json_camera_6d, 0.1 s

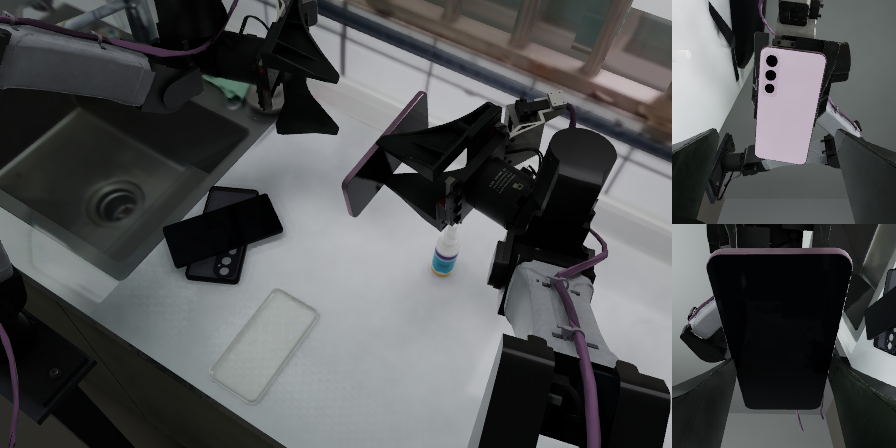R 64 -69 682, -72 -54 44, 15 49 86, 68. L -7 -145 737, 96 23 -13, 0 -50 -87, 87. Camera 769, 0 -57 -82
{"right": {"position": [0.064, -0.069, 0.682], "rotation": [0.680, -0.682, 0.269, 0.152, 0.489, 0.859], "gripper": 0.068}, "left": {"position": [-0.007, -0.145, 0.737], "rotation": [0.262, -0.835, 0.484, -0.001, -0.501, -0.865], "gripper": 0.087}}

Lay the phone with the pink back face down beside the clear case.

{"right": {"position": [0.044, -0.061, 0.692], "rotation": [0.662, -0.603, 0.446, 0.000, 0.594, 0.804], "gripper": 0.028}, "left": {"position": [0.007, -0.128, 0.737], "rotation": [0.364, -0.763, 0.534, 0.001, -0.573, -0.819], "gripper": 0.087}}
